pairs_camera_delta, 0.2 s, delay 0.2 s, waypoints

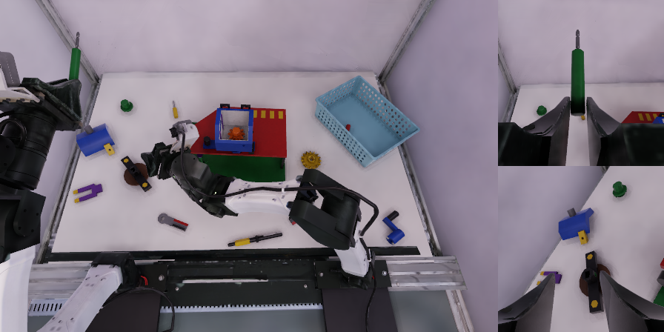R -250 -34 736, -68 -62 39, 65 -26 71, 45. L -315 -143 484, 4 -93 36, 100 2 -6, 14. Camera 837, 1 -47 -88

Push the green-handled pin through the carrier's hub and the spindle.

R: position x=-31 y=+41 z=+57 rotation rx=+5.0 ry=+13.7 rz=-8.0 grip=+1 | L: position x=-12 y=+7 z=-4 rotation rx=-1.4 ry=-3.4 rz=-1.3 grip=-14
